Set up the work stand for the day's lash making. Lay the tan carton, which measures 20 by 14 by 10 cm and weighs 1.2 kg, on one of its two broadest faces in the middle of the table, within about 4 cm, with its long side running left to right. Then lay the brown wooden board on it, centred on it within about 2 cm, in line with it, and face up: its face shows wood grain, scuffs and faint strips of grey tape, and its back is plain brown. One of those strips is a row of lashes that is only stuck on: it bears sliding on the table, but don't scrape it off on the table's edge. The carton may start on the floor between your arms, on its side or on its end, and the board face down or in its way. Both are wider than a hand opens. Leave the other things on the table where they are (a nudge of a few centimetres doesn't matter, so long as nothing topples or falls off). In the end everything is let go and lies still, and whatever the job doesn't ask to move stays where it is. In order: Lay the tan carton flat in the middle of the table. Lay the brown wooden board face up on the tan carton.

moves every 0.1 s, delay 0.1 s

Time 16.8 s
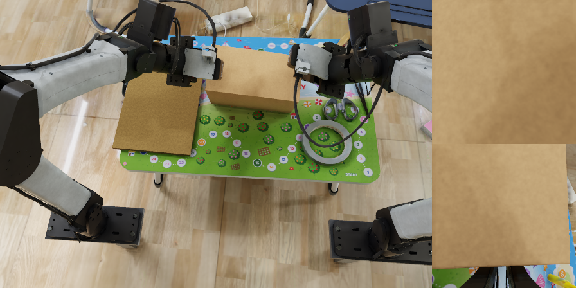C567 R538661355450574546515455588010 L487661363562567541488559420015

R443425465547484524500 L545426447537516470500
R443431464537483525500 L545434446526517471500
R444437464528482526500 L545441446517518473500
R444438468523482527500 L546442452513518473500
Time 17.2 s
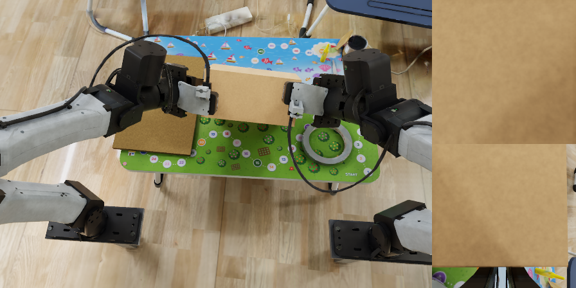C567 R535661343453564560511436576010 L484661351561558554491572432015

R445439470522482528500 L547442454512518472500
R444439471522481529500 L548442455512518470500
R444438472522481531500 L548441457512518469500
R443438474521480531500 L550441461512519468500
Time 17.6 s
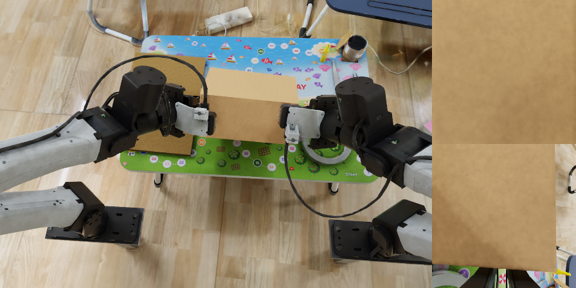C567 R534664335454563563509433574010 L482664342559559556492573432015

R443437477521480532500 L551440464512519467500
R443437481521479533500 L553439469512520467500
R443436484521478533500 L554438473512520466500
R443434488521478533500 L555435479513520466500
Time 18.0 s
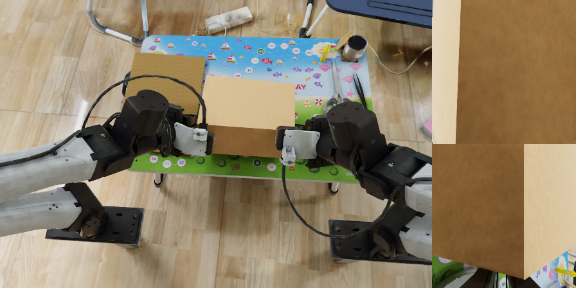C567 R533671327453564560505434575010 L481672334557563553490569429015

R444431493521478533500 L556431484514519466500
R445427500521478533500 L556426493515517466500
R447427504521478532500 L555426498515517467500
R448428508521477530500 L556427502516518467500
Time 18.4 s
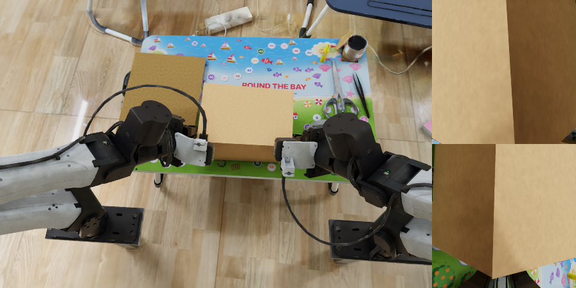C567 R533674326452565559503434575010 L481675331557564552490568427015

R448429509521476529500 L556427505516518468500
R448429514522475528500 L556427512517518469500
R448428518522474528500 L557426516517519469500
R450429524521474526500 L557425522517519470500
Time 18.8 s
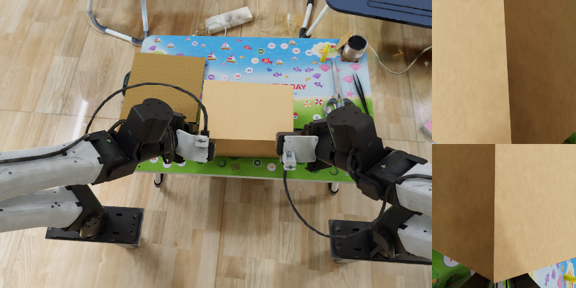C567 R534675331451563560503432574010 L481675335556563554492569428015

R452430528521475525500 L558424526518519471500
R453430530521475524500 L558424528519519472500
R454432530521476523500 L557424529519519472500
R455434529521477522500 L557425529519518473500
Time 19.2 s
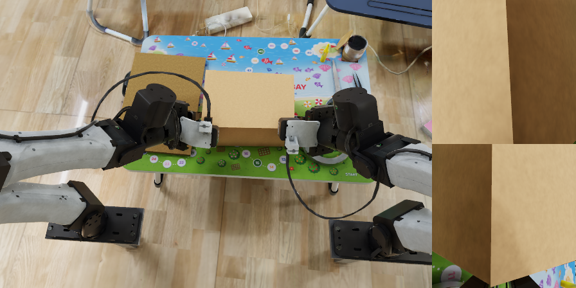C567 R535676340449564557502434575010 L483676343555564553493568427015

R456436529520477521500 L556426528519518473500
R457439525519478521500 L556428525519518474500
R457442522518479520500 L555430522518518474500
R457446514516480520500 L553433514516518475500
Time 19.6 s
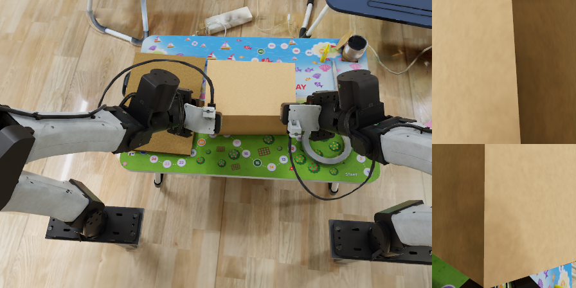C567 R536676347448564556502435576010 L484677350555564554494567426015

R457449508514480519500 L551437508515519476500
R464457505512484516500 L543447506513515480500
R471465505510488512500 L535456507511512484500
R479472506509493509500 L525465509509507489500
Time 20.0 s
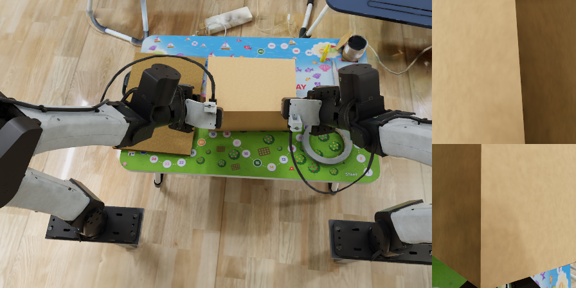C567 R536676349448565556502435576010 L484677351555565553494566426015

R487479509507497505500 L516474511508503493500
R497483511507500502500 L505479512507500496500
R507487512506503500500 L494484514507497499500
R514487512507503500500 L487484514507497499500
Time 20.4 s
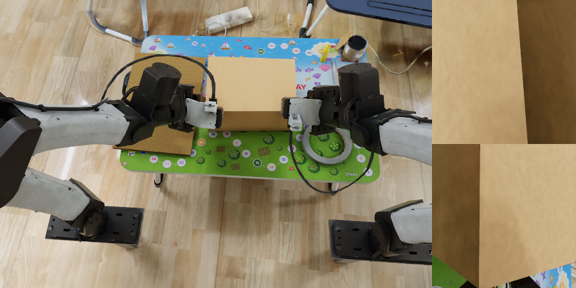C567 R537676349448565555501436577010 L484677352554566553492566425015

R520487511507503501500 L482484513507497498500
R520487509506502501500 L481484511507497498500
R516487506506501501500 L483486507506498498500
R508490503505500501500 L488491503505499499500
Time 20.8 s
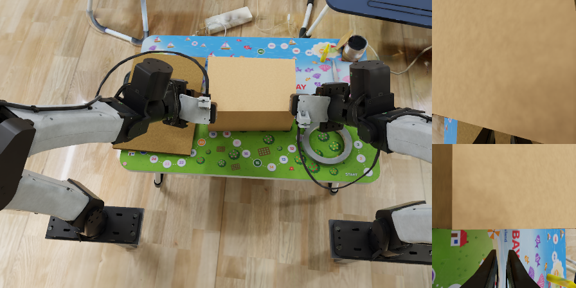C567 R542675351450565557502435576010 L480675354554564555494568427015

R504491503505500501500 L492493503504499499500
R502492503504500501500 L494492503504499499500
R502492504504501501500 L495492504504498499500
R503492504505502501500 L495491504505498499500
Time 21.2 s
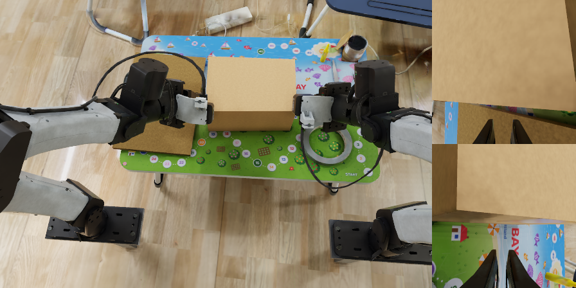C567 R542675350448565556501435576010 L479675354554565554493567426015

R503492505505502501500 L495491505505498498500
R503492505505502501500 L495491505505498499500
R502495504503502500500 L497492506504498499500
R501499502 L500494505503499499500
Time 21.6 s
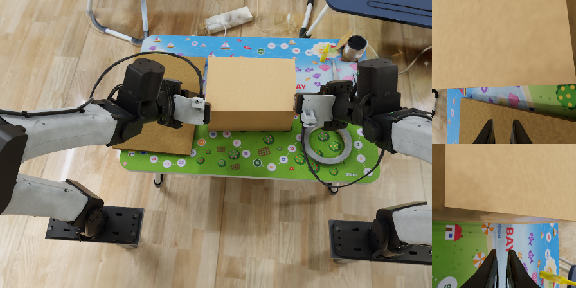C567 R543673351448562559502432573010 L478674354554563556494569428015

L500497503
L500498503
hold
hold
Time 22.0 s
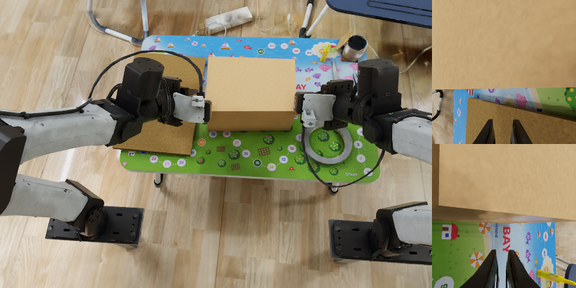C567 R543673351449562560502431573010 L478673355554561557495571429015

hold
hold
hold
hold
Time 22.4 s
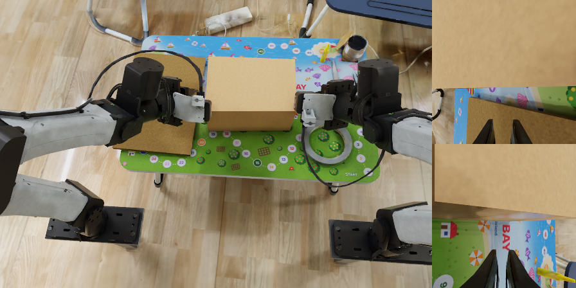C567 R543673351450562560503432573010 L478673355554561558495571429015

hold
L495512492486496498500
L491523485472492497500
L485523492459483494515
L482518500452476491515
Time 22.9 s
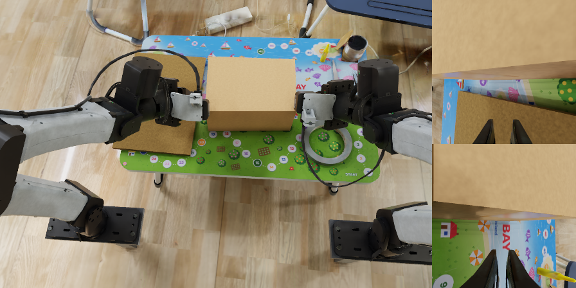C567 R543673352450562560503432573010 L475676355551569551502559419021

L478511511454469491519
L476507514457466492511
L474507517459462495518
L471506521461459497512
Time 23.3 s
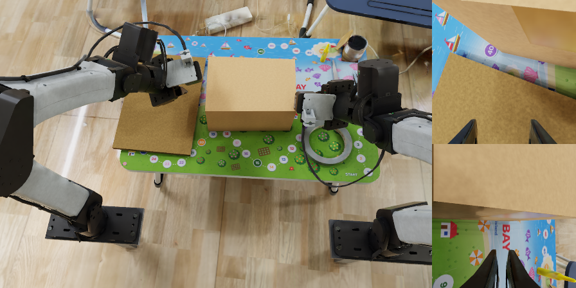C567 R543673352450562560503432573010 L468675367541582540534527410045

L469507524464455500518
L467509525465452503512
L469513523467451506519
L470516521469451508513
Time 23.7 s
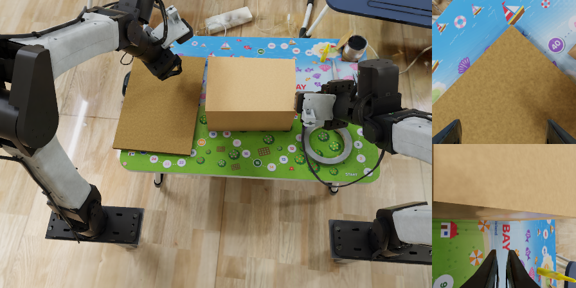C567 R543673352450562560503432573010 L461673382526591531571504429069

L475520517472454508518
L478522514474456508512
L483524510477461507510
L487525506479465507500
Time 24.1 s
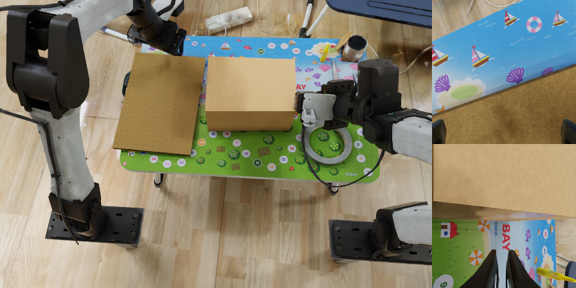C567 R543673352450562560503432573010 L457677395510597521593498464088

L490525503483472506500
L493524502486477505500
L496524502490485503500
L498525505494491502500
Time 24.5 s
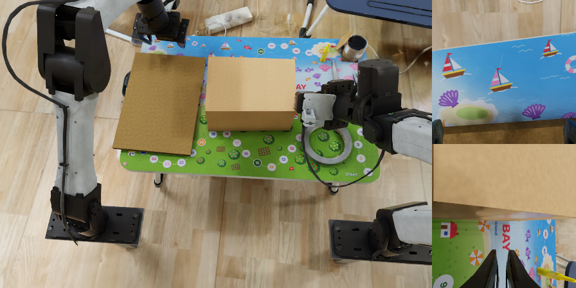C567 R543673352450562560503432573010 L457683401504599515599498486090

L497524498494495502500
L496522492493498503500
L496516492494498503500
L496512492495499502500
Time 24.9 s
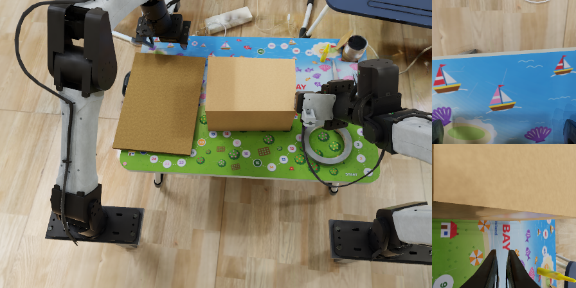C567 R543673351450562560503432573010 L457687402503599513599498488090

L497511492495499502500
L497511492495499502500
L496511491495499502500
L496511491494499502500
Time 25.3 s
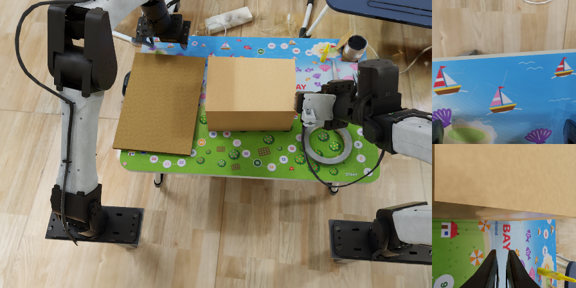C567 R543673351450562560503432573010 L457687402503599513599498488090

L497511491495499502500
L497509492495499502500
L498504494497499502500
L499502495
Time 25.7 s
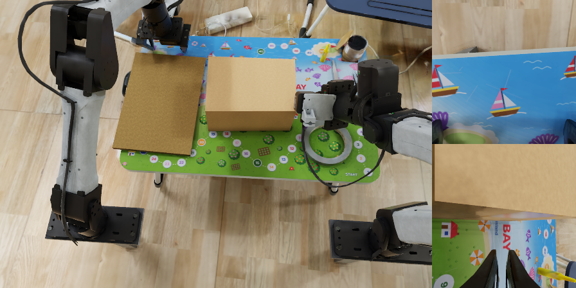C567 R543673351450562560503432573010 L456690401502599511599499489090

L499501497
L500501498
L500501498
L500501498
L500501498
L500501498
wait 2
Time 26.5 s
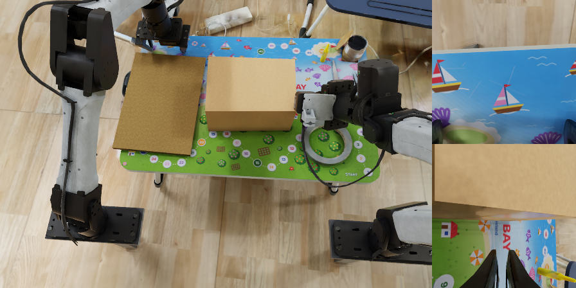C567 R543673351450562560503432573010 L456690401501600510599500490090

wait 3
R500499500 L501500497500500500500
R501499501 L501499496501499499500
R507486513503513508500 L499500481497498499500
R513473526505526516500 L497500466493497500500
R516460531507537525505 L497500455489496500500
R518451531508543532505 L497500450486495500500
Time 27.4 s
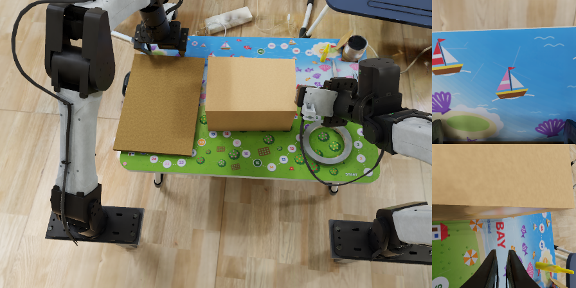C567 R546669356455557568521432571011 L455690395501600507600500492090

R511450522506543539507 L498500449486495500500
R502451514504540544500 L499499447485496500500
R488459503499534549506 L499499448485496500500
R480465495496531552500 L500499451486496500500
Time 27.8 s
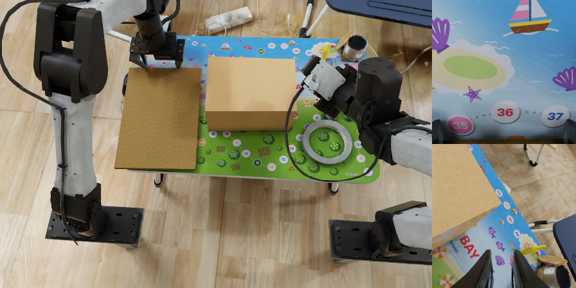C567 R544658359464541584565447554019 L453690385500600498600500497090

R468473484492525553505 L501498456487497500500
R461479477489522554500 L501498458488498500500
R454485468486517552506 L501498467490499500500
R450489463484515551505 L501498473492500500500
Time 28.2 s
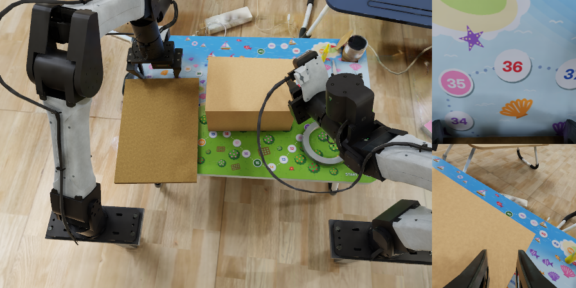C567 R526654350459534585588490547026 L452690377500600491600500500090

R451494459483512546506 L500494479494501500500
R453499459482511542500 L499490482494502501500
R454498456481510540505 L493476485497506499500
R452495454481510540500 L487463489501509498500
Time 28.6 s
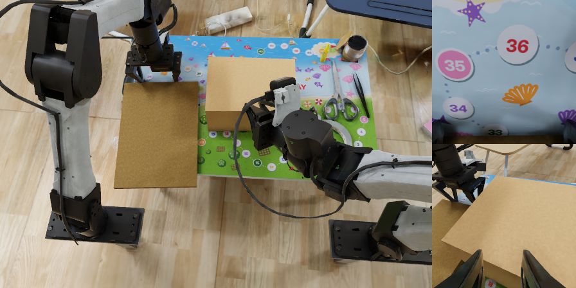C567 R506658333448534578585530543032 L451689374499599487600501500090

R450490451481511543506 L472446488508512495500
R449487450481512545500 L459431485514513493500
R452490450480515548506 L447424477517513492500
R455491450479518551500 L445425475520514491500
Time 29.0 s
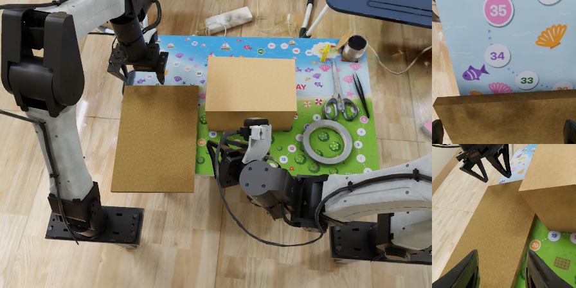C567 R486661313438530572569564533039 L439675368502600491600498491090

R460499455478520553506 L448432470521515492500
R464505459478522554500 L451437467521516491500
R474515473481523549500 L455440467523515492500
R481522482484523544500 L459442469524514493500
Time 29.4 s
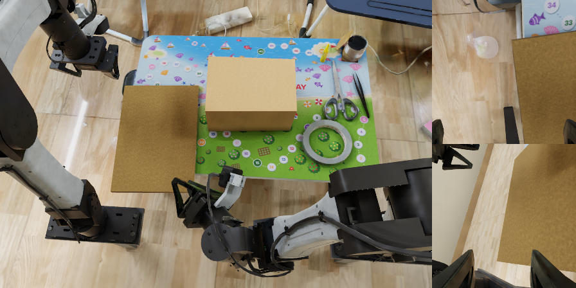C567 R469671294438516576536593509045 L416654356509599510598493484090

R492523496488522537500 L466449472524513494500
R498523504490520531500 L472454476524512495500
R504523510493518525500 L476461480523510497500
R506524512494517521500 L478463483523508499500
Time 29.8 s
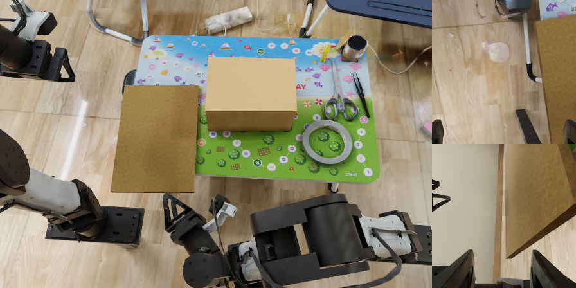C567 R465681294446509583513599498045 L404643348514596524598491481090

R506523511497513512500 L482469489519504501500
R506521509499509504500 L484473494516500502500
R506511506501506501500 L493478501513501502500
R506505505501505500500 L498480506512502503500
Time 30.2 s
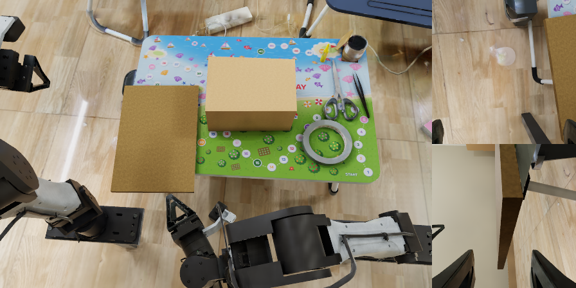C567 R465688294450507586505600495045 L396640342514594531598491483090

R506502505501505500500 L502480508512503503500
R506502505501504500500 L502480509512503503500
R506502505501504500500 L501481509512503503500
R506502505501504500500 L501481509512503504500
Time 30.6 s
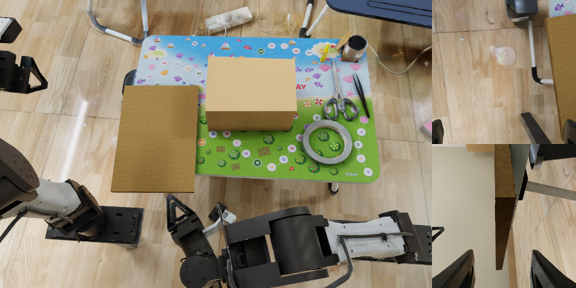C567 R465688295451506587504600495045 L397639342515594532598491482090

R506502505501504499500 L500482508511502504500
R504502504501503499500 L498487507508501503500
R503501502 L497494506505501501500
L497500504
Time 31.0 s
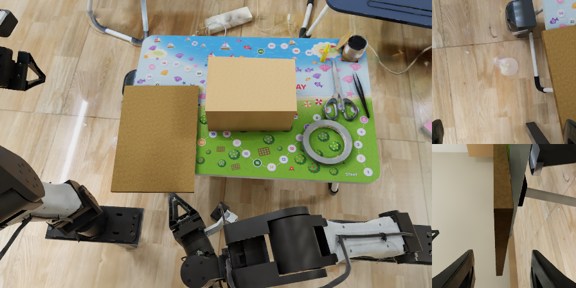C567 R467688296454506588504600495045 L397634344513590541598495479090

L498502502
L499503501
L500504500
L500504500
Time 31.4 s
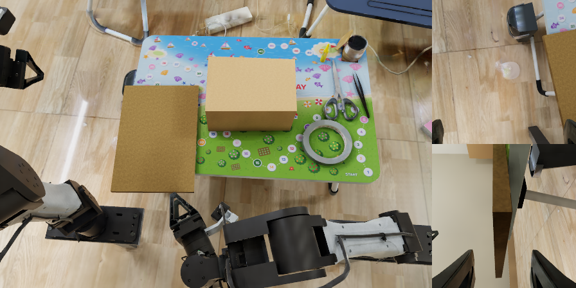C567 R467688296454506589504600496045 L397634344513590542598496479090

L500504499
L500504499
L500503499
L501503499
